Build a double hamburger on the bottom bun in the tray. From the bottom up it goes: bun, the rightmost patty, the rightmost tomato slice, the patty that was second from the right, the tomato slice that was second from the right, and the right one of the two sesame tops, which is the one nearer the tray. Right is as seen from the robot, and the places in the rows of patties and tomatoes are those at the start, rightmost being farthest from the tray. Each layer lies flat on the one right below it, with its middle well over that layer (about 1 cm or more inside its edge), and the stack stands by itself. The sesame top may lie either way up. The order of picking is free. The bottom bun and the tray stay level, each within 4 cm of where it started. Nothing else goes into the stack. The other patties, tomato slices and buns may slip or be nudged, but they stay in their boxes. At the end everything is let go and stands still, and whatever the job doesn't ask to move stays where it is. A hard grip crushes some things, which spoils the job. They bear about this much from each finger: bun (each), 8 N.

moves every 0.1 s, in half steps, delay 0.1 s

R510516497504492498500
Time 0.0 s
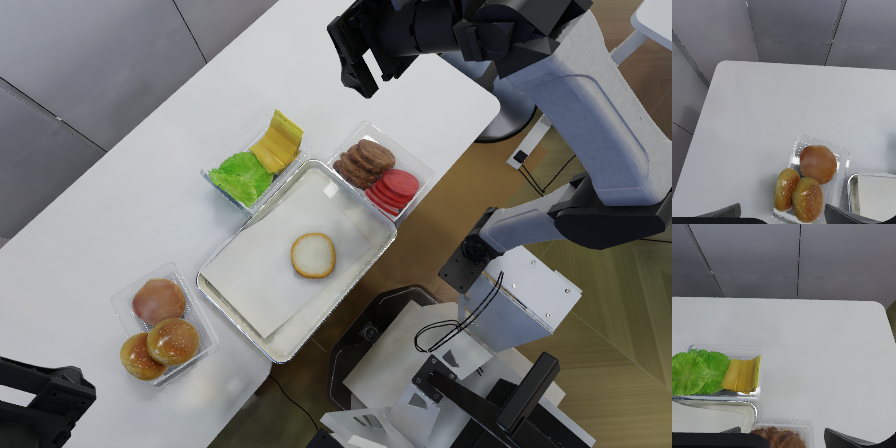C576 R508616340442567547565502576073 L413618228444569546563500578074

R519532494510484497500
R550580483521464490495
R571620475528446485495
R588648467535430478493
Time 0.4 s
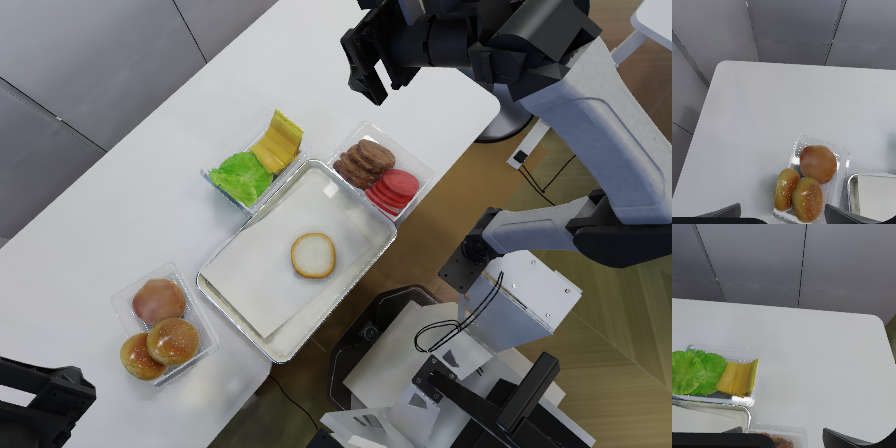C576 R512620339437560549559497581068 L413618228444569546563500578074

R584654463541418476500
R579656458545410479493
R573654457548404481500
R563648458548404483494
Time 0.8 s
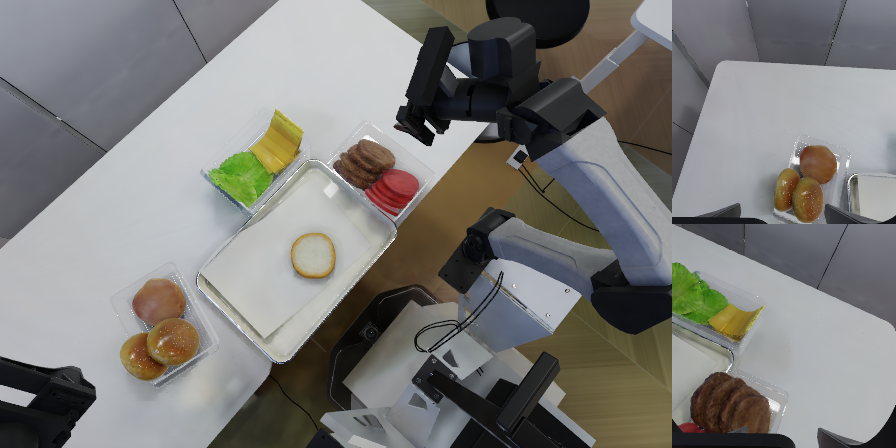C576 R530644335429559539531476592060 L413618228444569546563500578074

R551638459549402489500
R516612467543416494500
R486586480540432500500
R469558489528454503500
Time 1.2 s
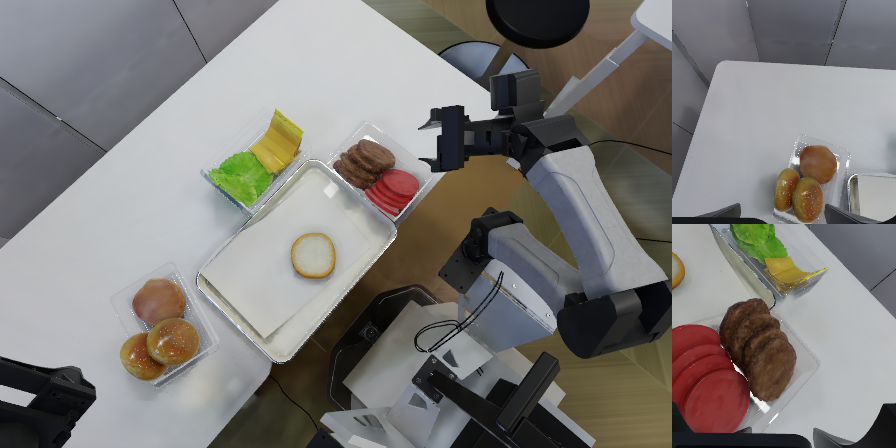C576 R540665330422559521492458590054 L413618228444569546563500578074

R473546489512474501500
R481534486500486500500
R492534483492492499500
R498532484490496499500
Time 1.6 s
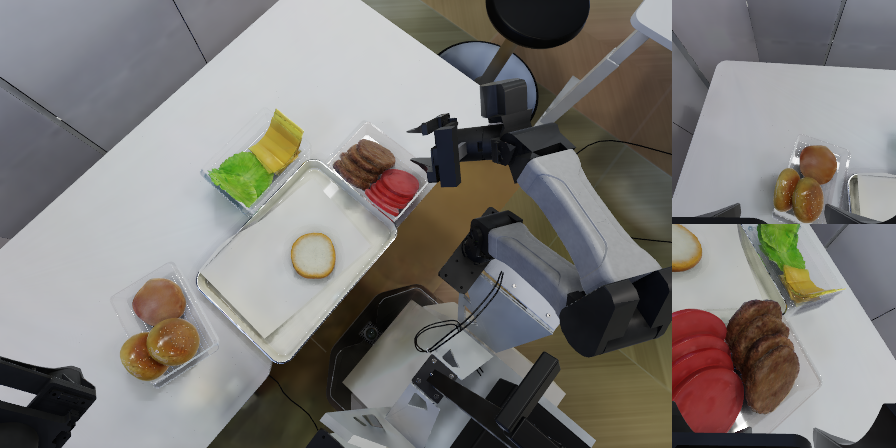C576 R537668331419555518482446582054 L413618228444569546563500578074

R498532484490496499500
R498532484490496499500
R498530484490496499500
R499524486492496499500
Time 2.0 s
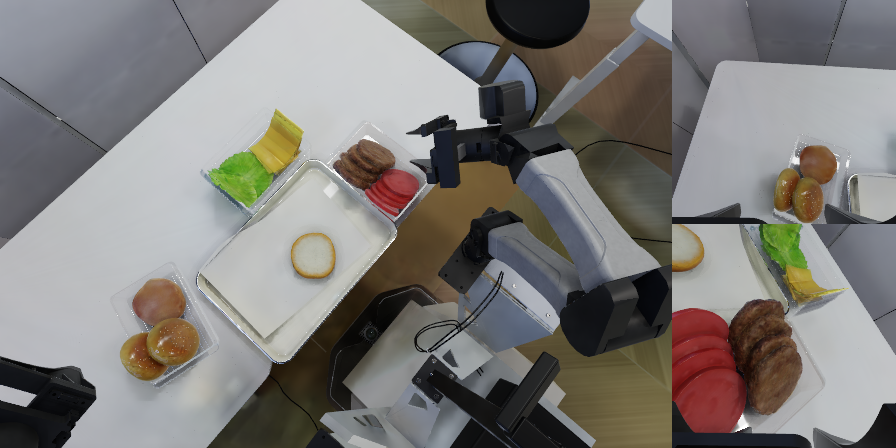C576 R536670330419556516481449584054 L413618228444569546563500578074

R499512492
R498506496
R500504496
R500504498
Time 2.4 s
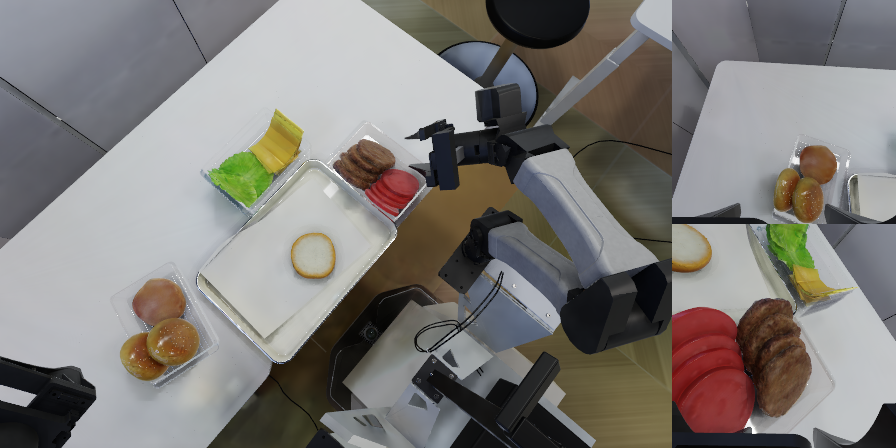C576 R536671329418556514480450584054 L413618228444569546563500578074

hold
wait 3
R498502498500496500500
R494504497500490502500
R488508497502480504500
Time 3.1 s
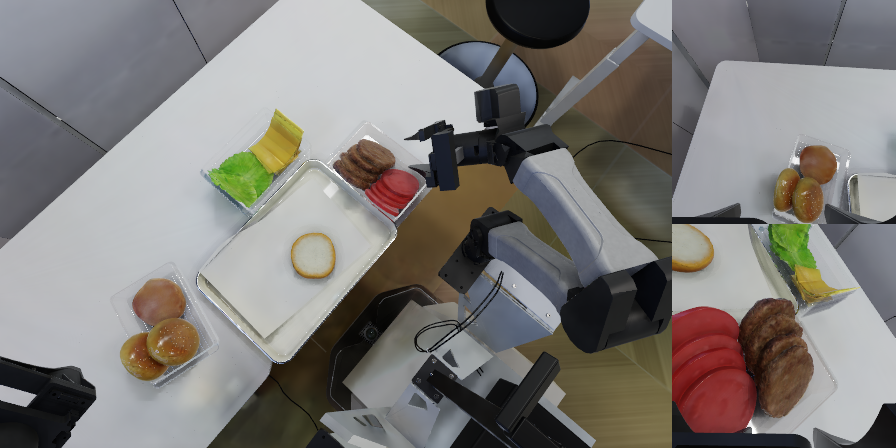C576 R536672329418556512479450584054 L413618228444569546563500578074

R482506498505472507500
R476502501511472507500
R473494509515476510500
R470494513515486508500
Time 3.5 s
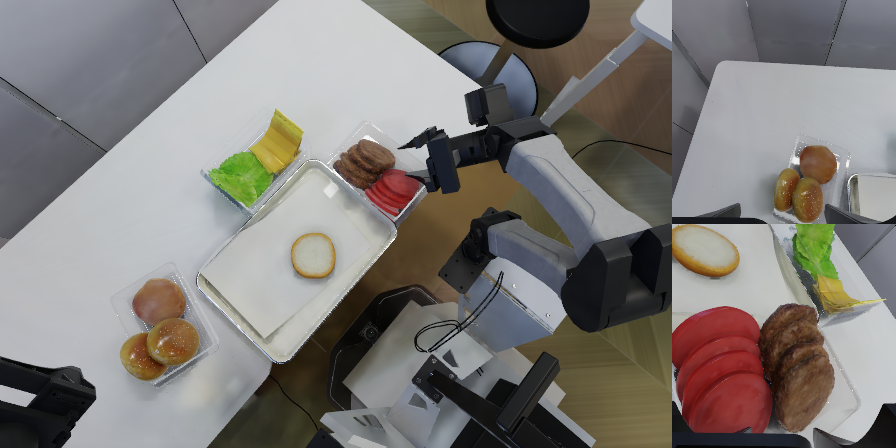C576 R534676327417555500469453582054 L413618228444569546563500578074

R465500510510492505500
R478502502
R486514497494504499500
R486514502494506497500
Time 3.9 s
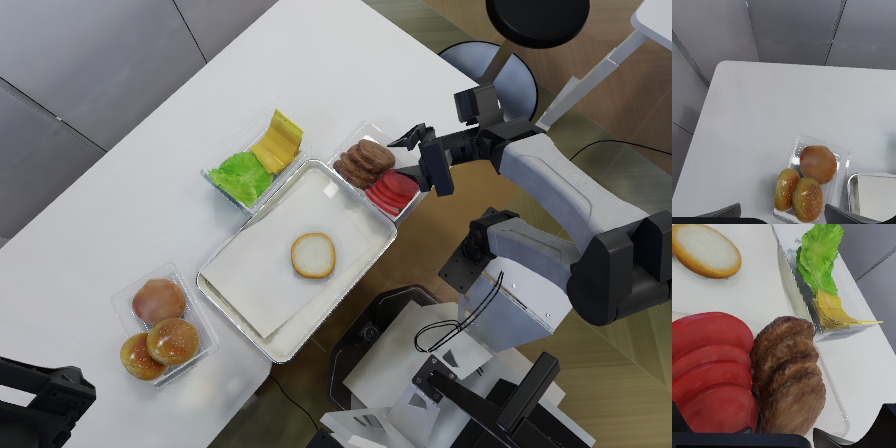C576 R528676328415552498465445576054 L413618228444569546563500578074

R488514503494506497500
R490514503492508495500
R491514505494508495500
R493512507494508495500
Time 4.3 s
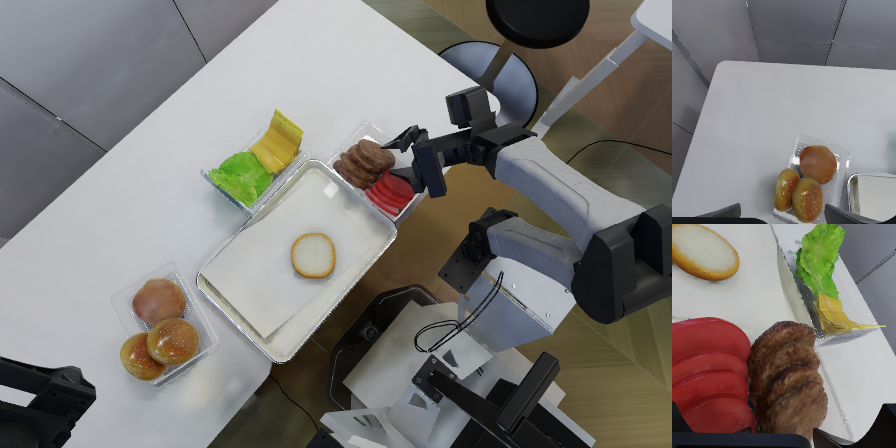C576 R525677328414551498465445576054 L413618228444569546563500578074

R497510508494508495500
R497510508494508495500
R497504510498506498500
R501502510498506498500
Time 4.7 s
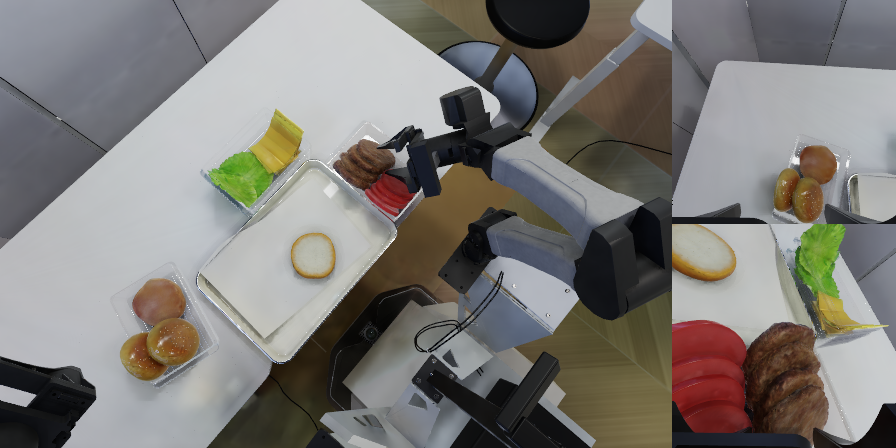C576 R523678328414552498465446576054 L413618228444569546563500578074

R503502508498506498500
R503502508498506498500
R503500508498506498500
R503500508498506498500
R503500508
R501500508
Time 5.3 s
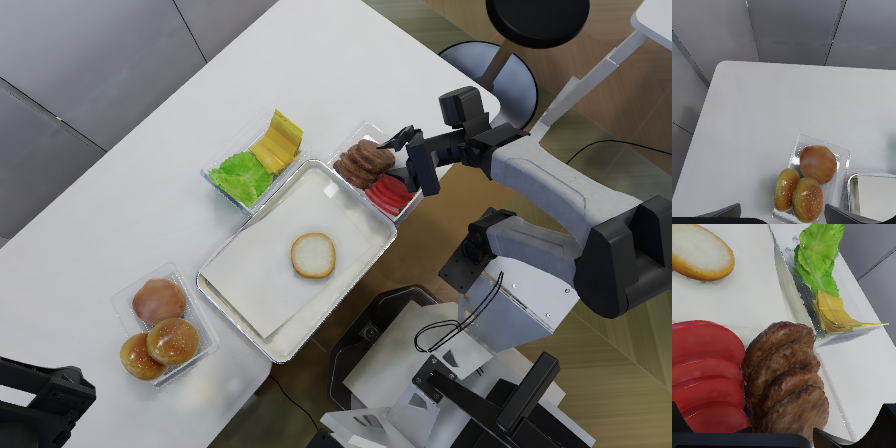C576 R524678328415552498466447577054 L413618228444569546563500578074

R501498506
R502498504
hold
hold
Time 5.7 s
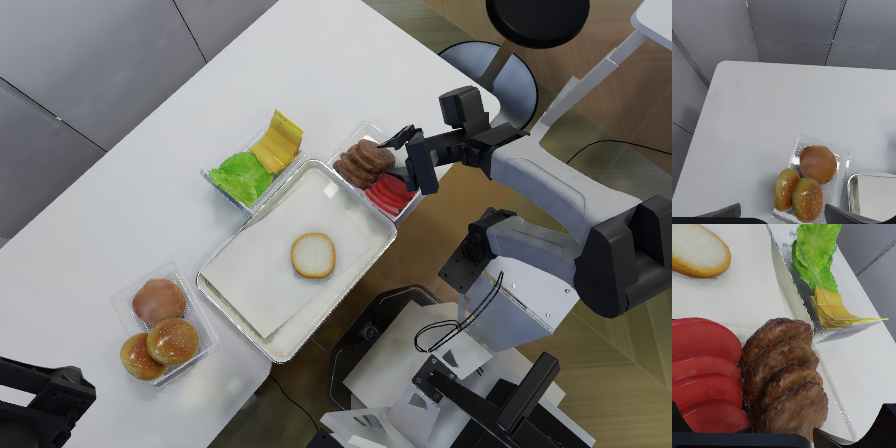C576 R524679329415553499467447578054 L413618228444569546563500578074

hold
R500496502
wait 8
R498496502
R498496502
hold
hold
hold
hold
R498500500502500500495
R498500502502500500495
R500498502502500500490
R502498502500500500490
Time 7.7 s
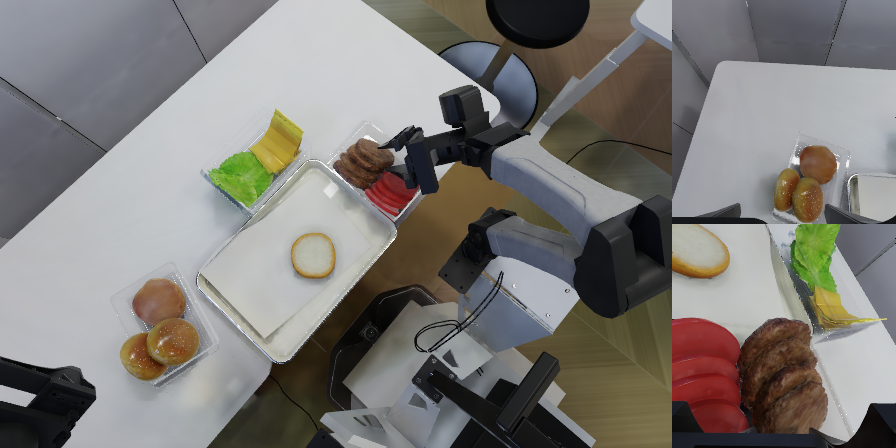C576 R524678329415553500467447578046 L413618228444569546563500578074

R506494503500500500495
R508490505502500500490
R507482509502498500490
R509476513504498500490
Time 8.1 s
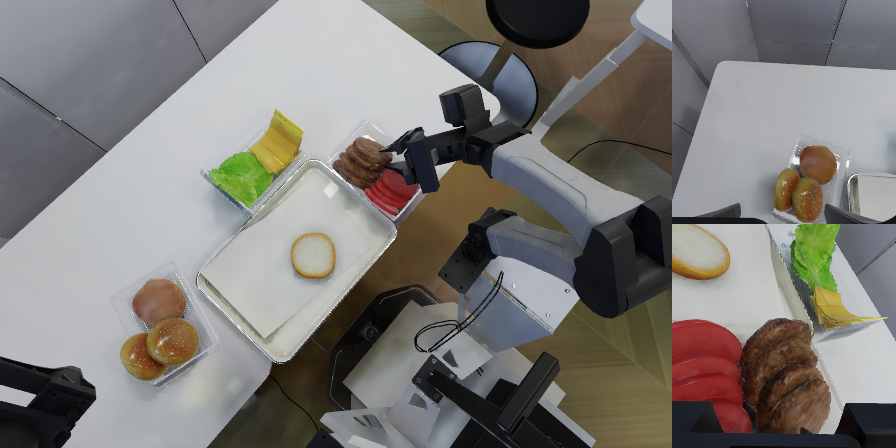C576 R524678329415553499467449579028 L413618228444569546563500578074

R506466517506498503490
R504464517506496503490
R503462512510498503492
R501460510516498502492
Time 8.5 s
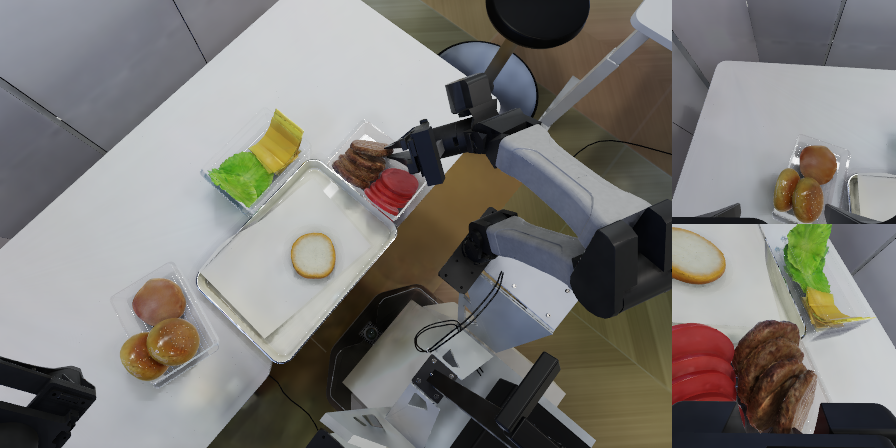C576 R526673331416554499467449579014 L413618228444569546563500578074

R500436504526502501493
R500408502538504498494
R487412472553508496495
R474434443557512494495
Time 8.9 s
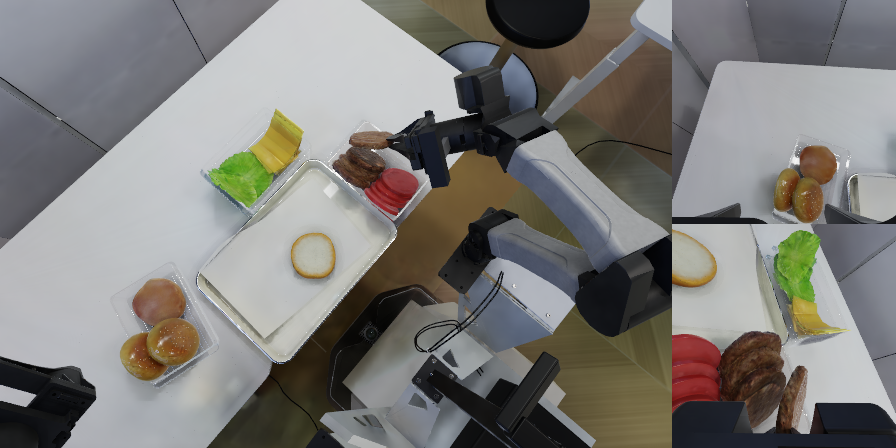C576 R524659330415552509466433566011 L413618228444569546563500578074

R466482404555520492505
R471532390548534487500
R481562399540546484500
R485556416543558489500
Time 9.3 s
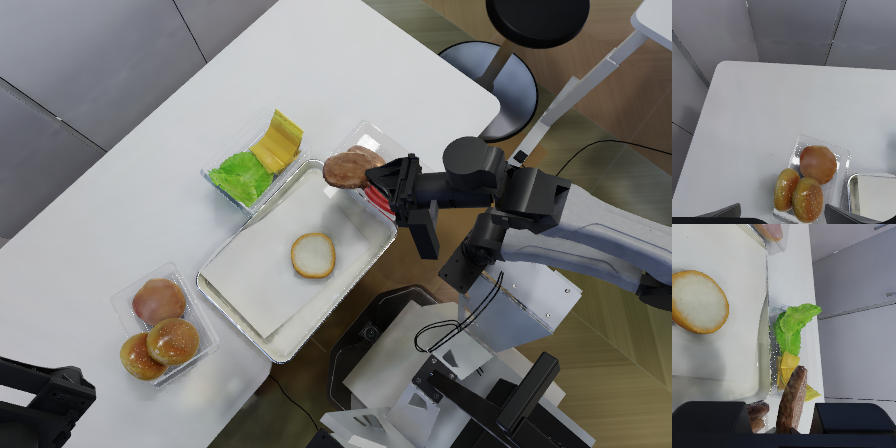C576 R512652307412546512463417541011 L413618228444569546563500578074

R478552403547556493500
R477548393548554499500
R480540405544552505500
R474512423536546518500
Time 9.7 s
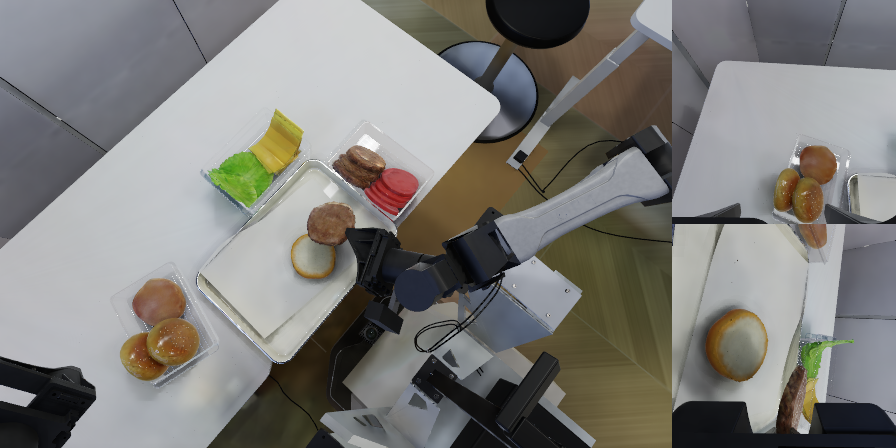C576 R504665283420552530454415524011 L413618228444569546563500578074

R468498444519536528500
R468514456509524525500
R482522480504516517500
R489520487503510508500
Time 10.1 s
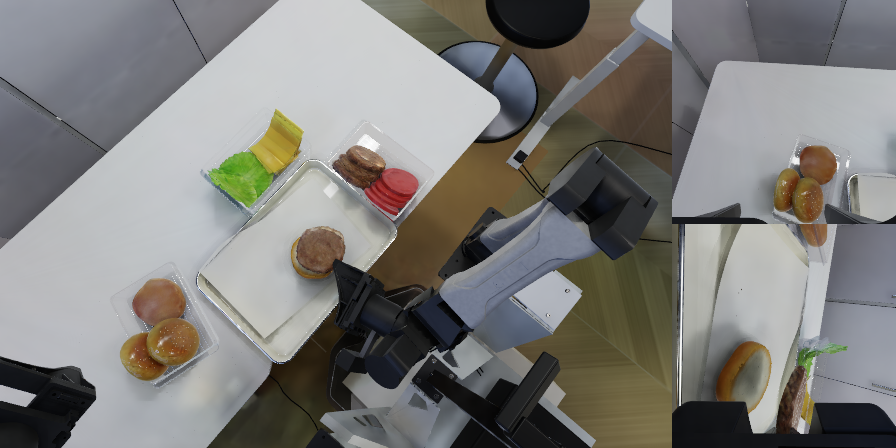C576 R498668272422541547463409519011 L413618228444569546563500578074

R495508493501506506500
R496502496
hold
hold
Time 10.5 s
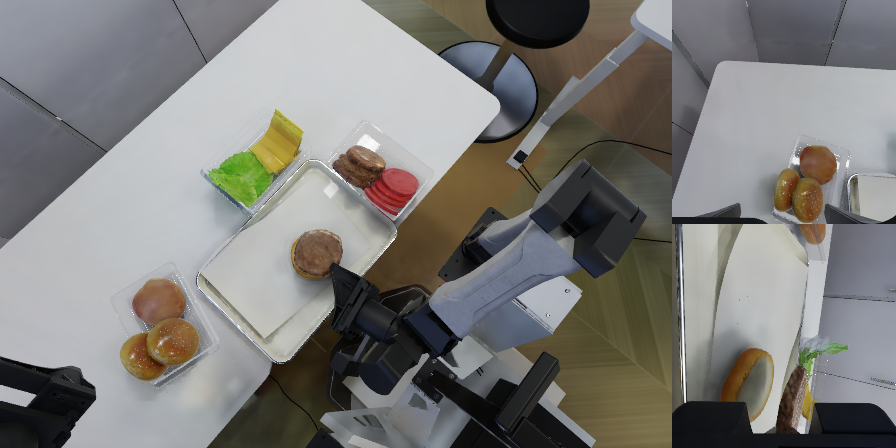C576 R497670272423539550466408520011 L413618228444569546563500578074

hold
hold
hold
hold
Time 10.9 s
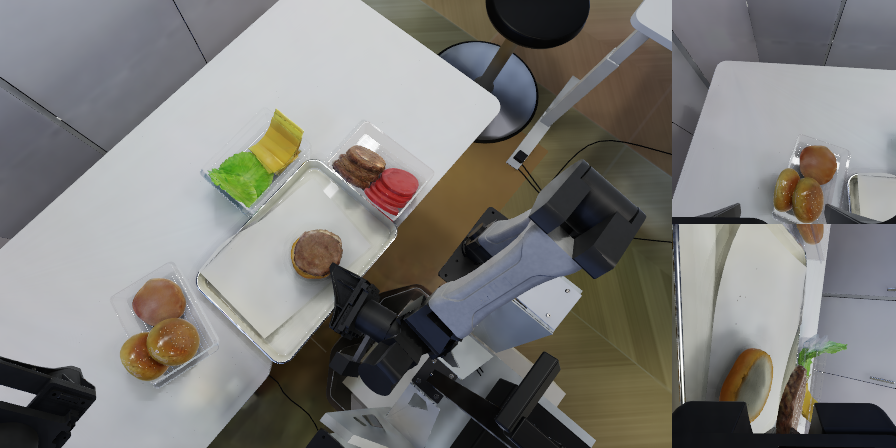C576 R497670271422538550467408520011 L413618228444569546563500578074

hold
hold
hold
R498508500
R496516502
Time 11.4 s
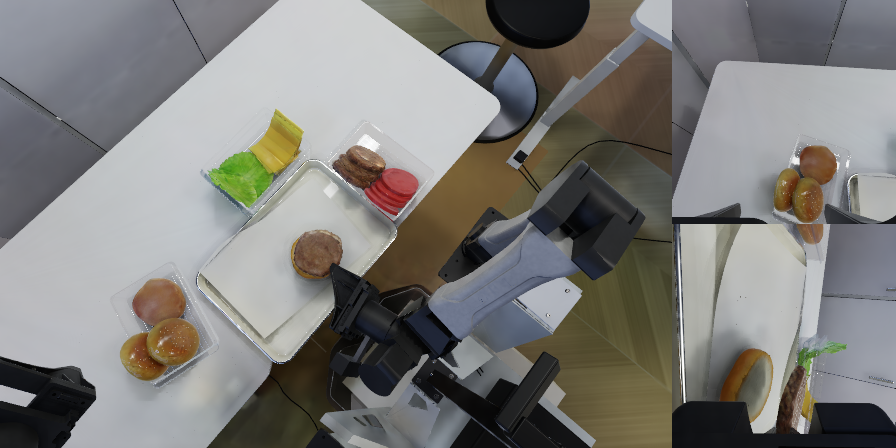C576 R497670271422538550468407520011 L413618228444569546563500578074

R495530508
R497542514
R502552520507498491500
R505556527511498487500
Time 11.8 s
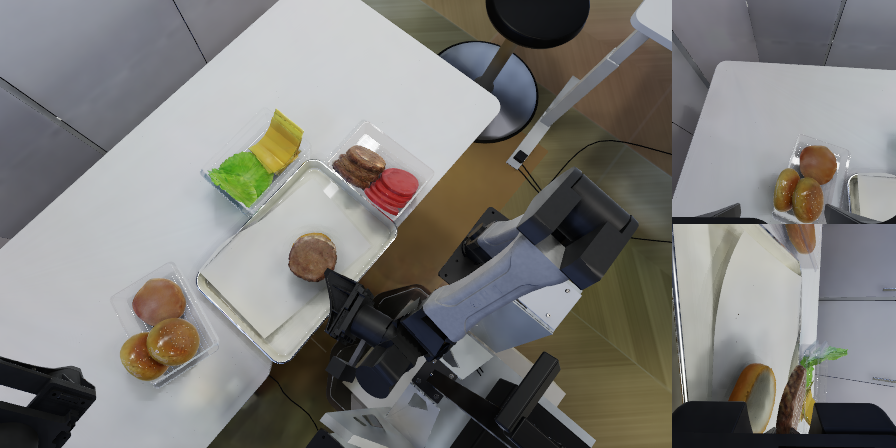C576 R494674269420536548473407524011 L413618228444569546563500578074

R505544527509498487507
R506534523509498487500
R508524519507498487514
R508520519507498489500
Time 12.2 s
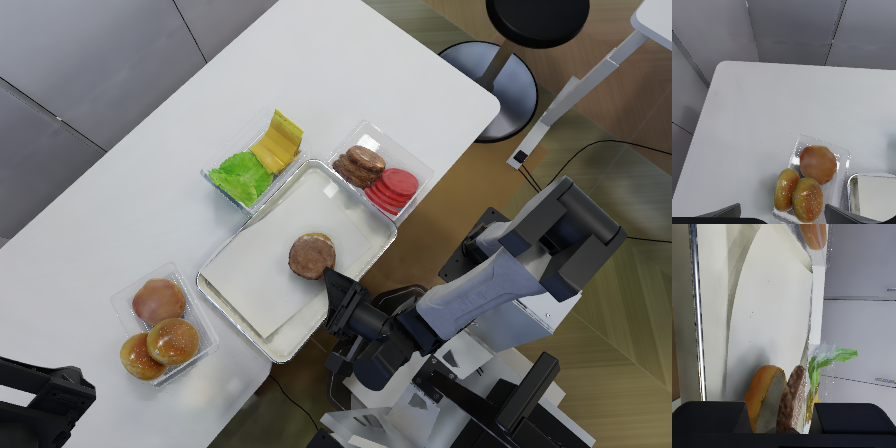C576 R494677270420536549472407522013 L413618228444569546563500578074

R508514519507498489500
R508512519507500489491
R506510519505500488500
R504506519505500490506
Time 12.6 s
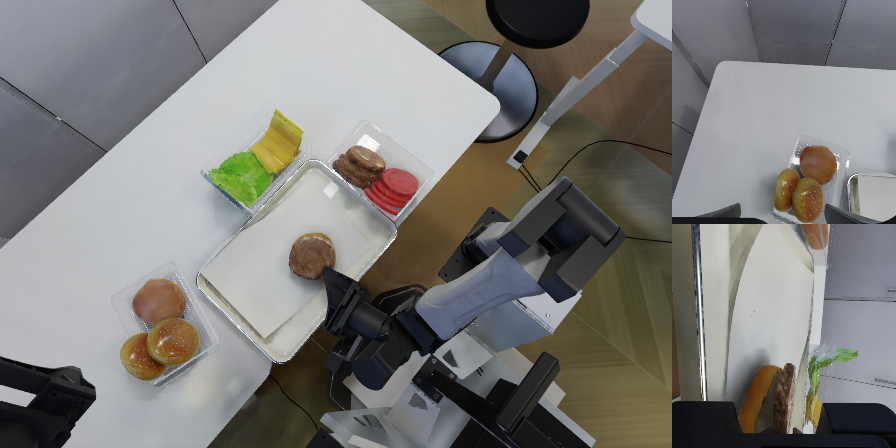C576 R494677271421536549471407521017 L413618228444569546563500578074

R502504516503498492508
R503504512503498492500
R509504509503498492500
R516504504503498492500
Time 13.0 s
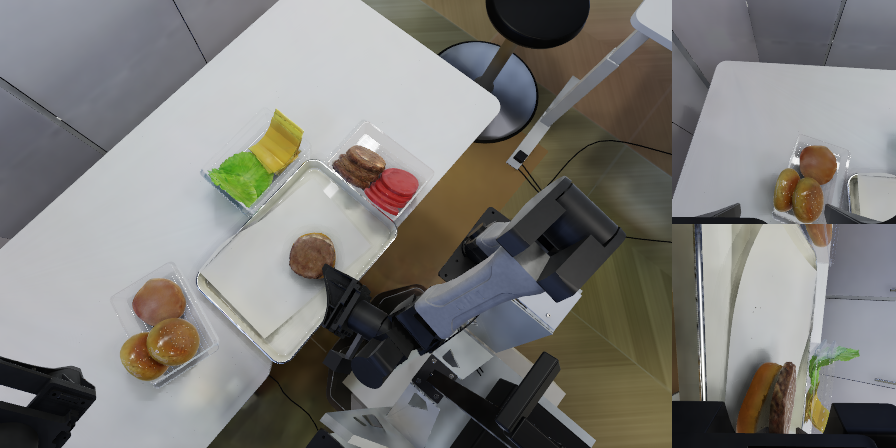C576 R494678272421536550470407520023 L413618228444569546563500578074

R535498490501498494500
R553488475
R556454480482500500500
R551426491464502500500
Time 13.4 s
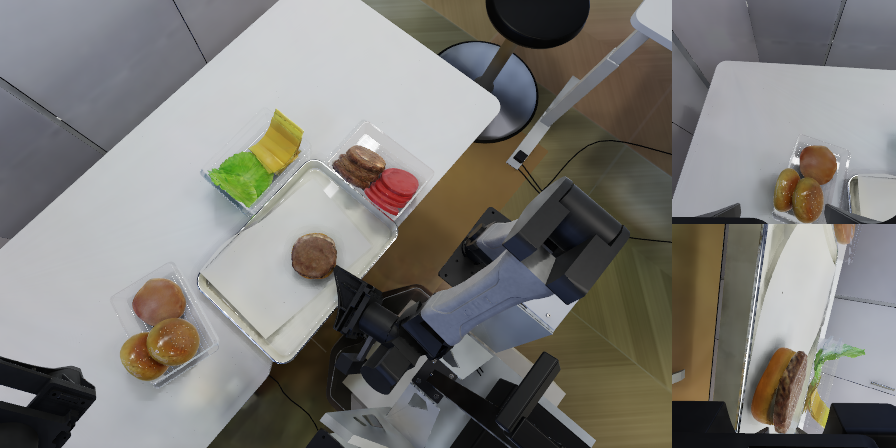C576 R501678271424540551460409512023 L413618228444569546563500578074

R543420533435500489516
R540432561412496473516
R545454589402488453522
R545470585401474443514
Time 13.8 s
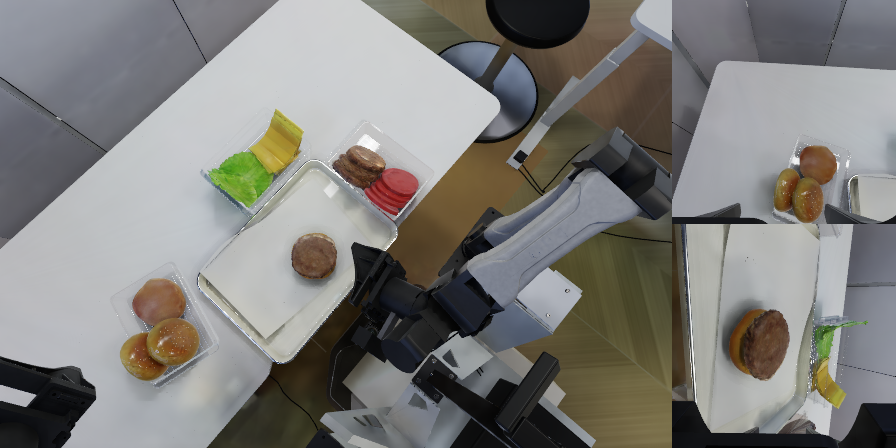C576 R511663285433563540454424546048 L413618228444569546563500578074

R547482571399460443518
R544484557395448449509
R548486563396444459507
R540486577398446477500
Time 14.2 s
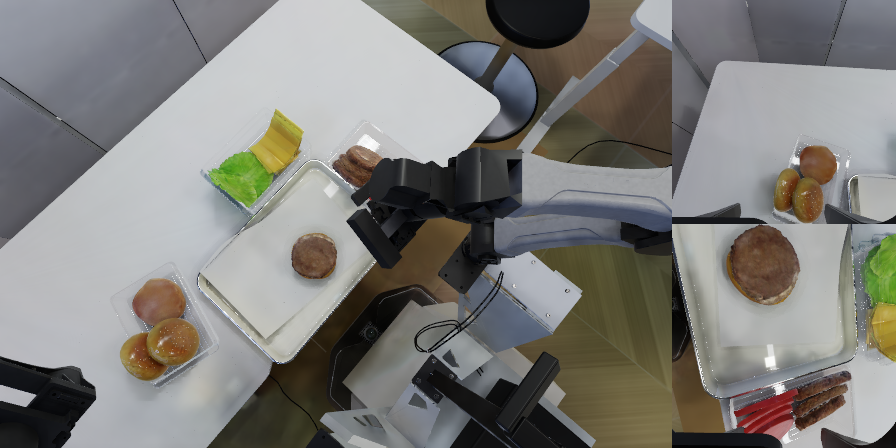C576 R527660307469595500438479576068 L413618228444569546563500578074

R516494572427454504500
R498506574461466524500
R490512541481472524500
R491516511486478517500
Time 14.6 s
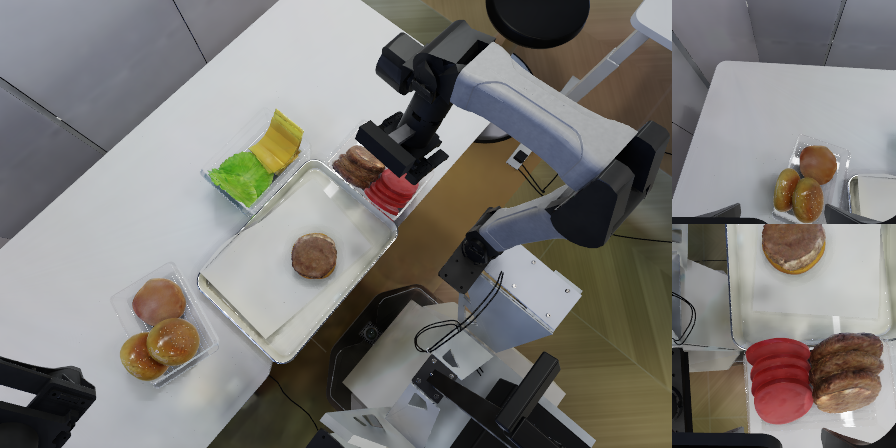C576 R532661319475591467431507572068 L413618228444569546563500578074

R488510495491482511500
R495502493493490509500
R499498494495496508500
R501498492495498506500
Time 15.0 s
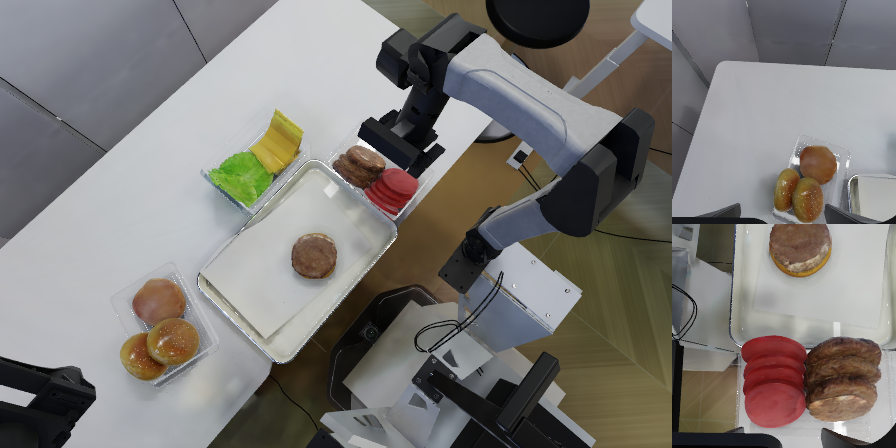C576 R531663320474589462425506566068 L413618228444569546563500578074

R503498494494498503500
R503498494494498503500
R500500496
hold
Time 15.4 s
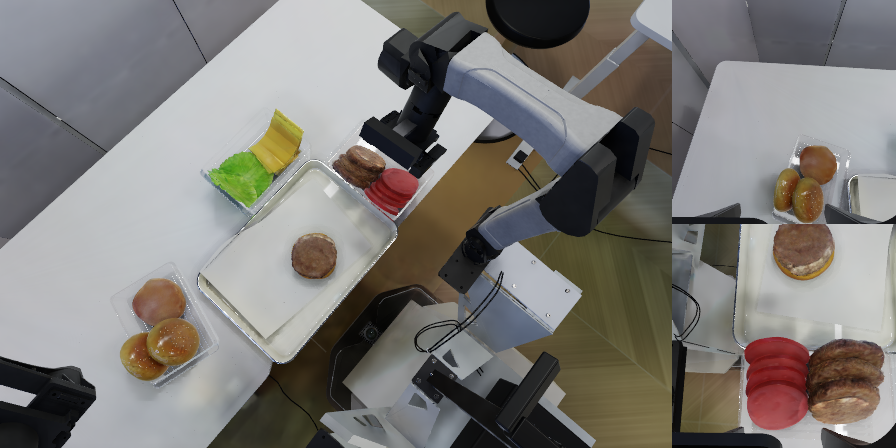C576 R531663320474588460424507565068 L413618228444569546563500578074

hold
hold
hold
hold
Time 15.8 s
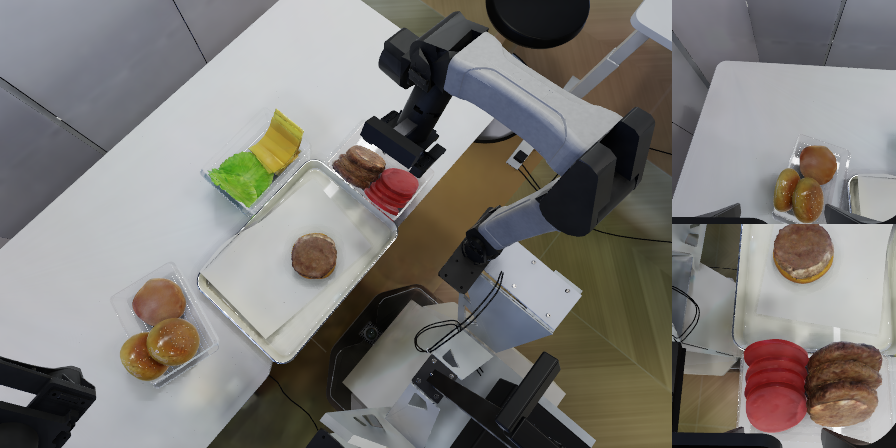C576 R531663319473587460424506565068 L413618228444569546563500578074

R499512492496500498500
R496524485494500497500
R491544471488498495495
R490558463485496490495
R490550463485496490493
R492542465491500493495
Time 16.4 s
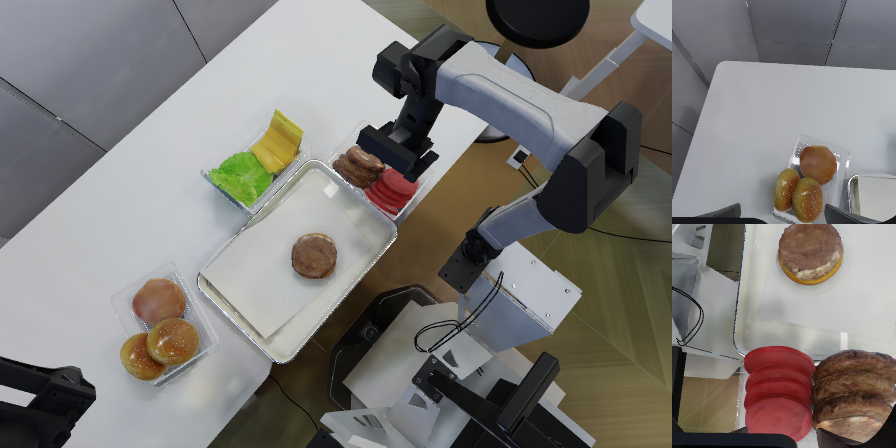C576 R529669317476586455423511563061 L413618228444569546563500578074

R493536469494502495495
R497530472494502495500
R499522476496502496500
R498520480
